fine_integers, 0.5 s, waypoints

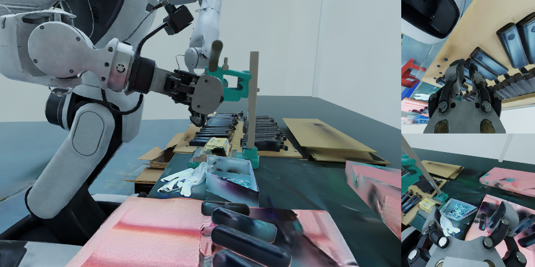R 352 -441 216, 88 38 -28, 39 -92 -1, 120. L 265 94 45, -1 0 -100, 71 70 0, 8. Camera 390 -927 268, -12 96 -25, 99 12 0
35241,-44108,21562,-22904,-4542,-17086,12020,26490,9352,4492,-12081,-28949,40,803

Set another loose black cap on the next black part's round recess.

35240,-44108,21562,-22904,-4542,-17086,12020,27910,9266,4622,-10854,-29451,46,0
